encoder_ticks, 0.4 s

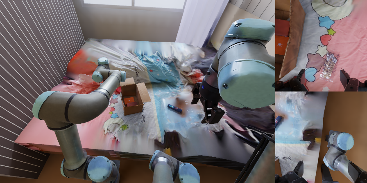R joints 68 -121 71 -41 -94 -120, 171 -189 593, -4 -7 -100, -99 -14 5, 87. L joints 86 -70 90 -109 -91 -30, 608 331 190, -4 -1 -100, -45 89 0, 71. Camera -87 53 987, 66 2 -75, 7 -100 3
2820,675,2858,1584,973,685,87,3031,1248,3077,810,1007,1711,71

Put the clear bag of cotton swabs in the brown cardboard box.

2820,675,2858,1584,973,685,88,3076,1357,3215,561,1020,1958,72
